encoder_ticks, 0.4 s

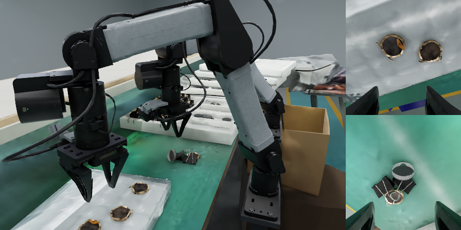R joints 51 135 129 -86 0 -4, 281 123 106, -2 -3 -100, 82 -57 0, 64. L joints 43 116 103 -78 0 63, 281 493 131, -1 0 -100, -33 -94 1, 51. Camera 1 836 411, 34 -88 -32, -93 -36 -1
2629,3589,3518,1074,2046,2007,64,2538,3366,3222,1160,2045,2760,51

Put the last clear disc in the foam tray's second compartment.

2633,3589,3455,1146,2048,2009,59,2538,3366,3222,1160,2045,2760,50
